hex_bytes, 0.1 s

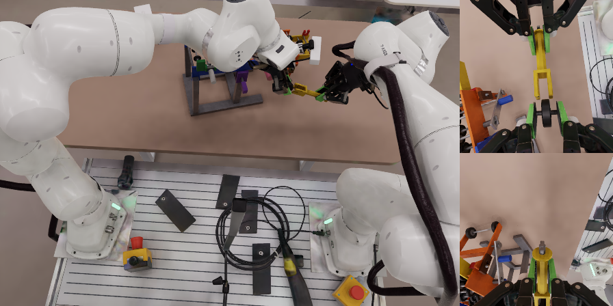R 274 830 549, -50 87 4, -7 0 -100, 14. L 169 799 556, 41 91 -4, -8 0 -100, 28. Camera 1010, 1 92 40, 100 -1 0

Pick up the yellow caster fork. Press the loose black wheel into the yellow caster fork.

7F780B81D800800800FE8800800800800800800FEF
